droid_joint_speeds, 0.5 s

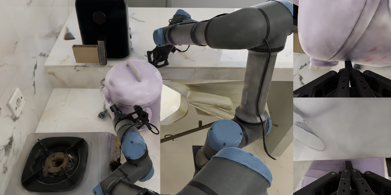R joints -151 -103 -107 -72 131 48, 276 -713 -2, 49 46 -74, -84 48 -26, 0. L joints -136 -135 -91 19 67 80, 419 -459 -13, 30 -86 -42, -45 26 -86, 0. Camera 279 197 761, 1 -69 -73, -100 -2 0

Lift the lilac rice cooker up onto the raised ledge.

[0.00, 0.00, 0.01, -0.01, 0.00, 0.00, 0.99, -0.01, 0.00, 0.01, -0.01, 0.01, 0.00, 1.00]
